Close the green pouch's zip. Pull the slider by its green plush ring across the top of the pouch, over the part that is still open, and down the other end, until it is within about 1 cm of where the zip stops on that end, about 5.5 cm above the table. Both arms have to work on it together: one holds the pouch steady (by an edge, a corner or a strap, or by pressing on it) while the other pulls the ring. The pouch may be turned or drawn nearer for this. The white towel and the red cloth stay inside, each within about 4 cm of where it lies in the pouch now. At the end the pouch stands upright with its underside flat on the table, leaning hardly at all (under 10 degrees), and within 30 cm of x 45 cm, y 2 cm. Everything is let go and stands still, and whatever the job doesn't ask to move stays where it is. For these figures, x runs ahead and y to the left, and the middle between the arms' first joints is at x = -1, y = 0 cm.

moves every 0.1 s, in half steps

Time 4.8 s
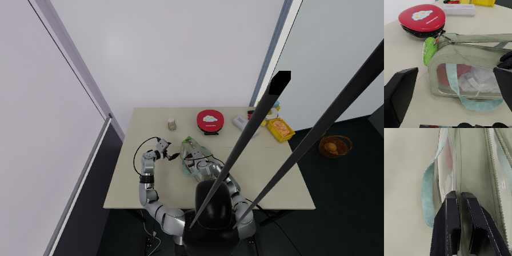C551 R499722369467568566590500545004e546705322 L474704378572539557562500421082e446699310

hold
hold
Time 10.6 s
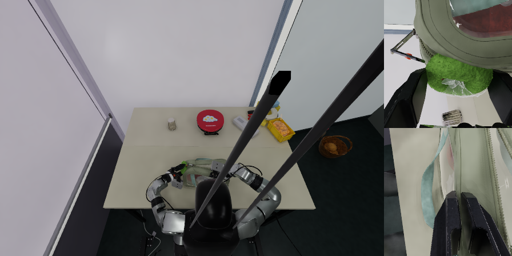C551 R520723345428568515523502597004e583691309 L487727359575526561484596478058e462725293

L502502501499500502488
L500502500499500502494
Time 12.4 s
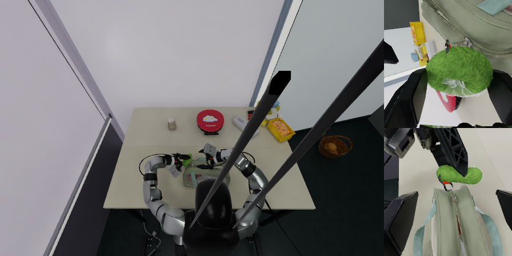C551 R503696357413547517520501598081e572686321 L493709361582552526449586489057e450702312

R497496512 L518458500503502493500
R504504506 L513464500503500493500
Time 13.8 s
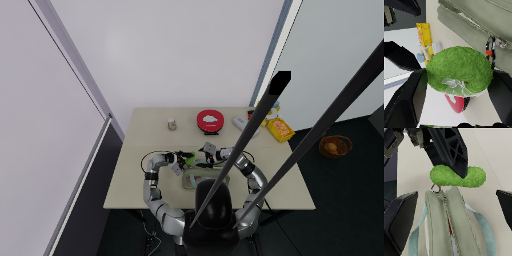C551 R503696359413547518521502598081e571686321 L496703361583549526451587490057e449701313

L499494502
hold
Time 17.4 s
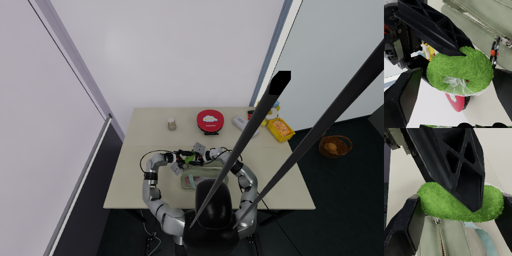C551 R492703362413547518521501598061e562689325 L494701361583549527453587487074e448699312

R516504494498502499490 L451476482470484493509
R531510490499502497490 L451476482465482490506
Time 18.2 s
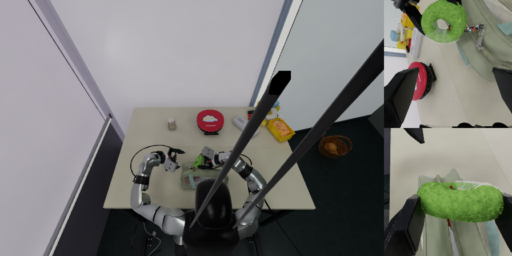C551 R504707358416551518522500598061e572690320 L485701358579557524465573441080e440692304

R521506488 L486522498458478500500
R506504492 L486520496460478501500
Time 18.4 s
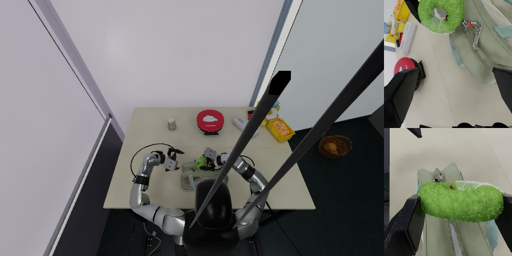C551 R506707357416552519522500598061e574690319 L484703358577559522470565431080e439691304

R498500495 L486520496459476503500e492476494
L486518496460476501500e494474495
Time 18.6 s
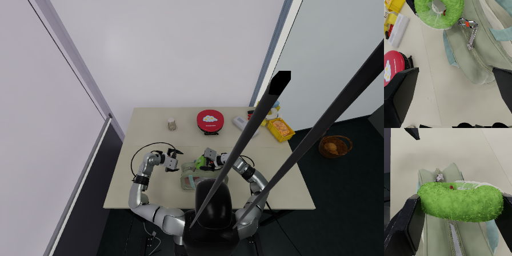C551 R506707357416551518521500598061e574690319 L483704357575563520474556421080e439689303

L486520498460476501500
L486522498458478500500
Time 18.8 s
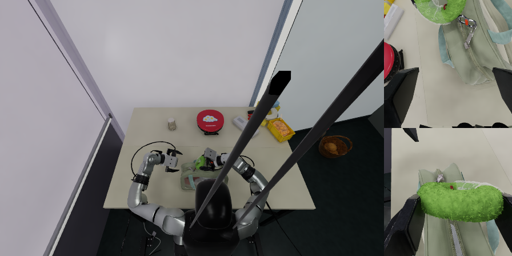C551 R506707357416551518521500598061e574690319 L482706357574565517479546414080e439687303

L484520497460478501500
L483520499460476501500
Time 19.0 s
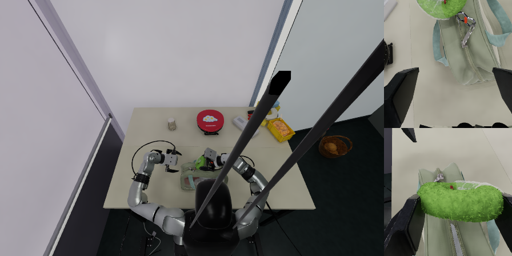C551 R506707357416551518521501598061e574690318 L481708357573567513484536408080e439686304

L484522497460476501500
L483518499462476502500
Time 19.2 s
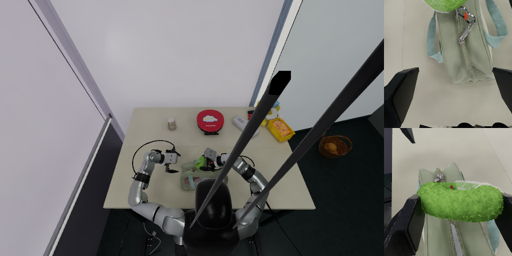C551 R506707357416551518521501598061e574690318 L480709356572568511489528405080e439686305

L487514499473482501500
L487512499473484501500e502484505
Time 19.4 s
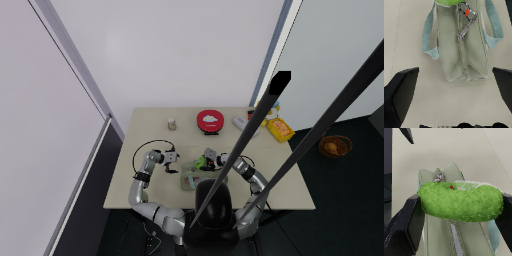C551 R506707357416551518521501598061e574690318 L480710356571570508495517402080e440685306

L487512499473484501500e503482508
L487510499475486502500
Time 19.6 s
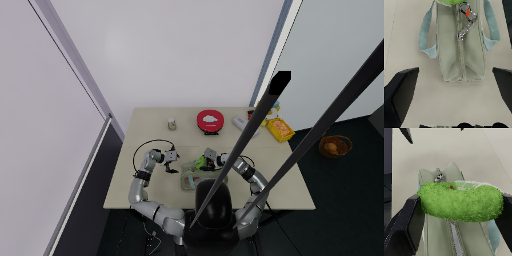C551 R506707357416551518521501598061e574690318 L479711356571570505498510400080e440684306

L487516499478486501500
L489512499479486501500
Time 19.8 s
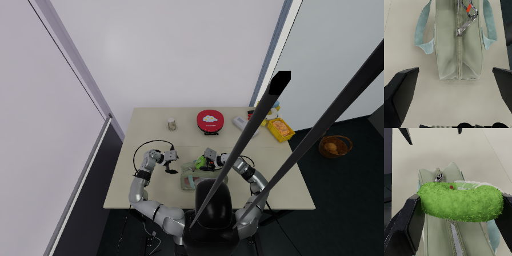C551 R506707357416551518521501598061e574690318 L478712356570571504502503400080e440684307

L493506501487490500500
L493502501494494499500
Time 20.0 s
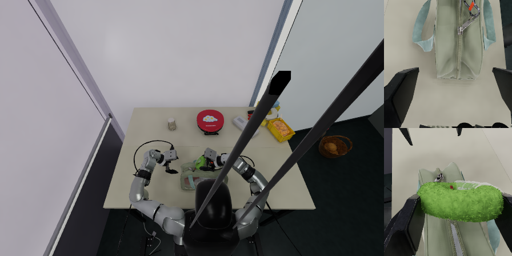C551 R506707357416551518521501598061e574690318 L478713356570571503504500400080e441684307

L495500502
L496498500
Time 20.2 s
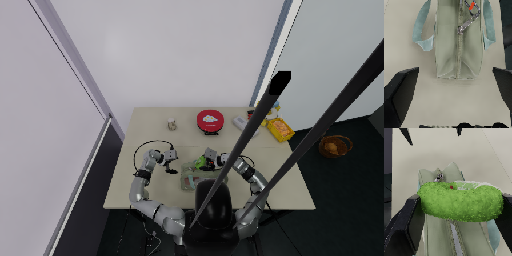C551 R506707357416551518521501598061e574690318 L478713356570571503505499400080e441684307

L496498500
L496498500
L495498502
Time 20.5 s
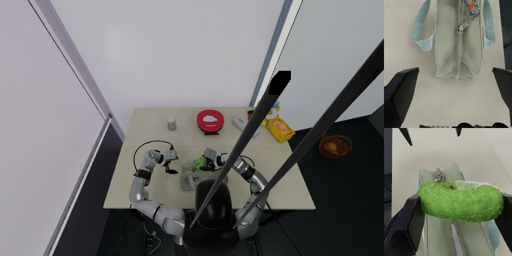C551 R506707357416551518521501598061e574690318 L478713356570571503505499400080e441684307

L496498503
hold
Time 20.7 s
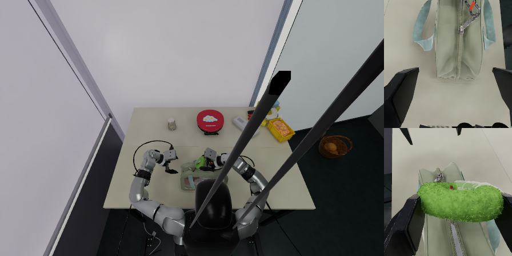C551 R506707357416551518521501598061e574690318 L478713356571571503505499400080e441684307

hold
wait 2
L513514495499504502500
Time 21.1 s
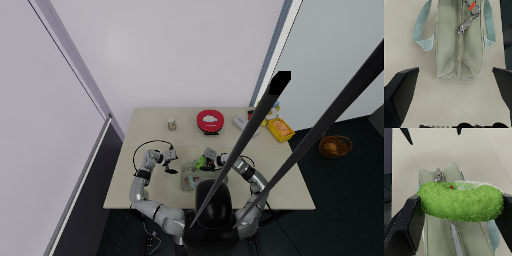C551 R506707357416551518521501598061e574690318 L478713356571571503505499400080e441684307

L528528491499506502500
L527526490
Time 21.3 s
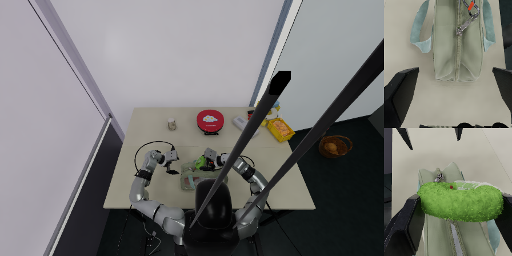C551 R506707357416551518521501598061e574690318 L480715355571571502504499400080e441685307

L526526492
L524526496
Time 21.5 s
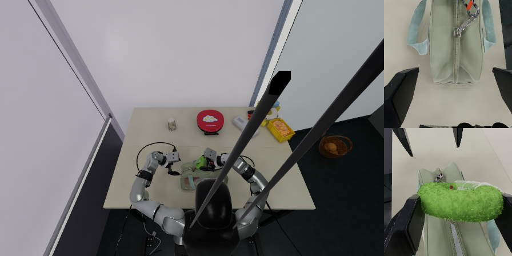C551 R506707357416551518521501598061e574690318 L482717355571571501503499400080e441685307

L527528495500504500500
L522522495
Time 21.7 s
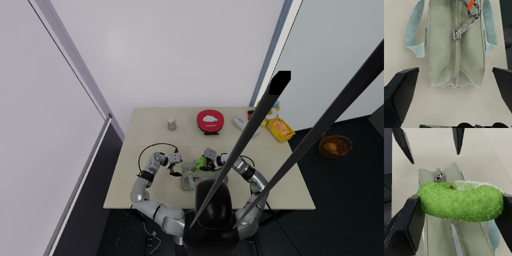C551 R506707357416551518521501598061e574690318 L484719354571571501502499400080e441686308

L519518498
L516516499
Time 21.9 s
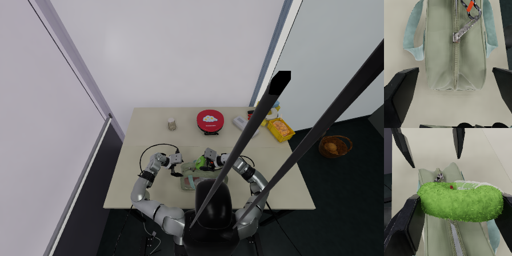C551 R506707357416551518521501598061e574690318 L485719354571570501502499400080e441687308

L516518499e502496505
L513518500e502496505
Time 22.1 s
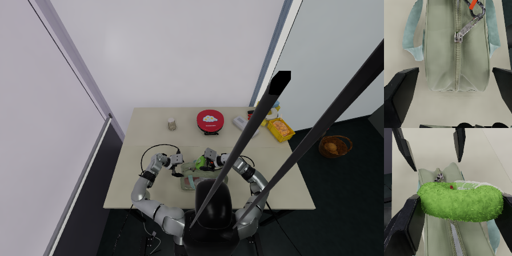C551 R506707357416551518521501598061e574690318 L486721354570571501502499400080e441687308

L515516496
L515512496
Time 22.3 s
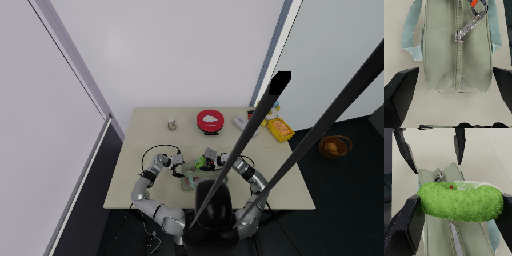C551 R506707357416551518521501598061e574690318 L486722354570572501502499400080e442687308

L512506497
L510506498
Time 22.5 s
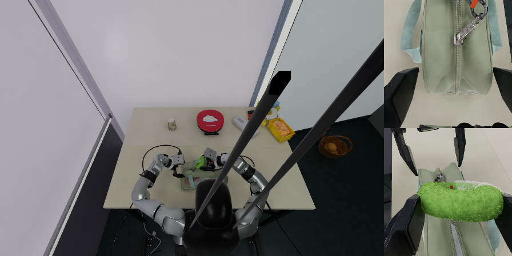C551 R506707357416551518521501598061e574690318 L487723354570571501502500400080e442687309

L507504499498500499460
L505504498498500499460
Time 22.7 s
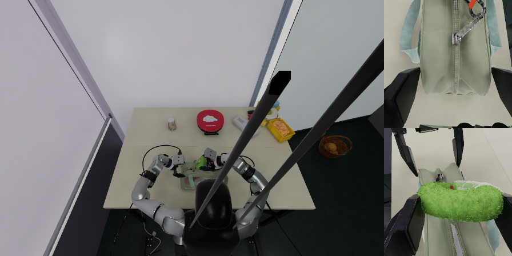C551 R506707357416551518522501598061e574690318 L487723354570571500501499400076e442687309

L504502500498500499460
L505502498498500499460
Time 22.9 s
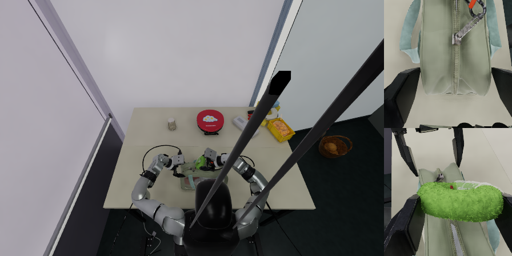C551 R506707357416551518522501598061e574690318 L487723354570571500501499400076e442687309

L504502500498500499460
L504502500
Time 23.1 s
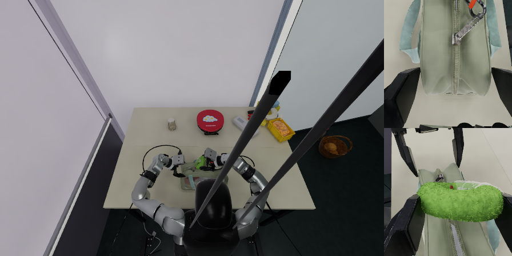C551 R506707357416551518522501598061e574690318 L487723354570571500502499400076e442687309

L503502499
hold
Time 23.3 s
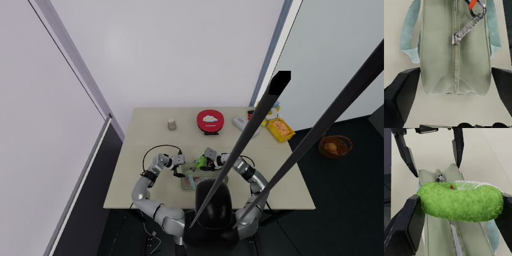C551 R506707357416551518522500598061e574690318 L488723354570571500502499400076e442687309

hold
hold
R523506493
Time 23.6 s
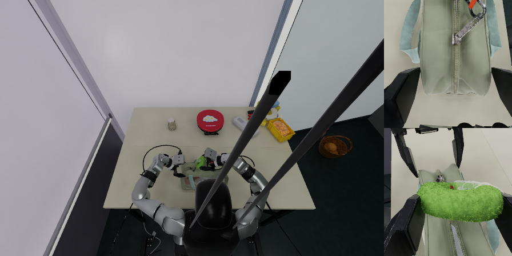C551 R507707357416551518522501598061e575690318 L488723354570571500502499400076e442687309

R546512486
R560512484
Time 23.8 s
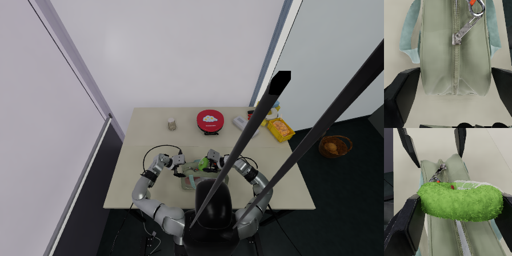C551 R511710355416552517522503598061e578691315 L488723354571571500502499400076e442687309

R562502489504502502490
R564496495506506501490
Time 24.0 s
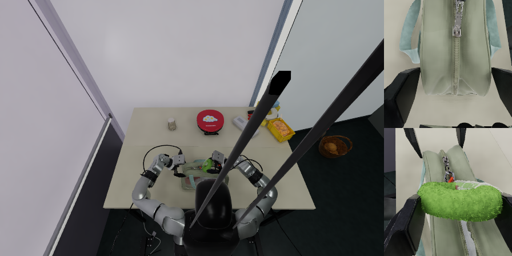C551 R517710354416551517522503598061e581691312 L488723354571571500501499400076e442687309

R570498502504512500490
R571496504504514500490
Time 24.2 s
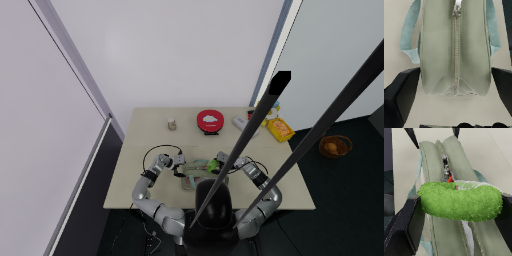C551 R521711353416551519524503597061e584690309 L488723354571571500501499400076e442687309

R570494506504516500490
R572494507504516500490
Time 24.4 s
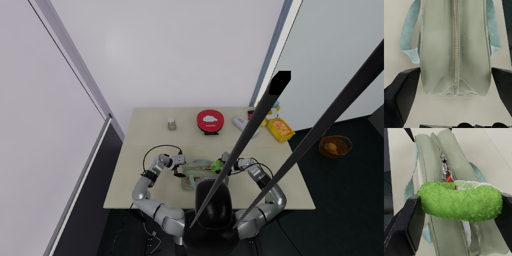C551 R529711353417551523529503596061e587689304 L488723354571570500501499400076e442687309

R572496507504516500490
R574498508503518499490
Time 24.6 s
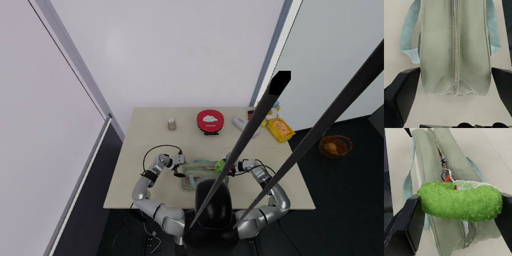C551 R534711353418551526532503595061e589688300 L488723354571570500501499400076e442687309

R577498510503520499490
R577500510503520499490
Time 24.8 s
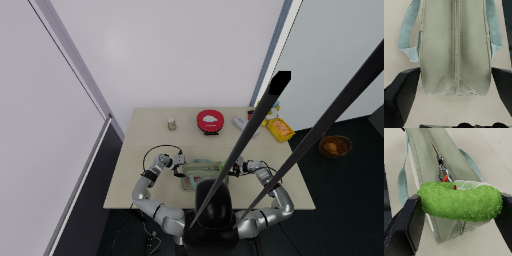C551 R539711353419551529535503593061e591687297 L488723354571571500501499400076e442687309

R579498510504520500490
R575506510505518498490
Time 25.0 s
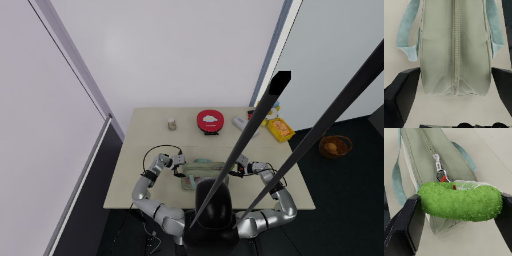C551 R546712353421550534541504591061e592686294 L488723354571571500501499400076e442687309

R570512511508518497490
R562524509509518495490
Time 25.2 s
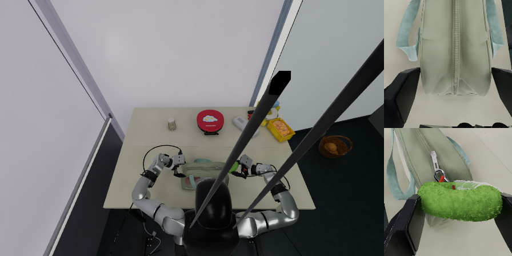C551 R551714353422550537545503589061e593685291 L488723354571571500501499400076e442687309

R558532507511518494490
R549544508513518495490
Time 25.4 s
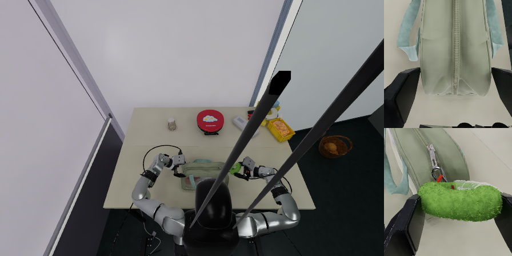C551 R555718353423549541548502587061e593686289 L488723354571571500501499400076e442687309

R542550509514518493490e501528478
R532556508515518492490
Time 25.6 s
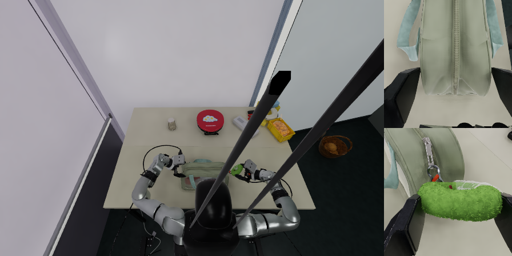C551 R557722353425548545551499586061e593688287 L488723354571571500501499400076e442687309

R526560506515516492490
R522562504516516490490
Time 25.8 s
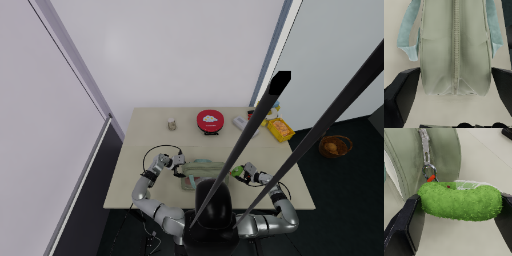C551 R559728353428546552556494582061e593693285 L488723354571571500501499400076e442687309

R519568502516516490490
R516568499513516491490
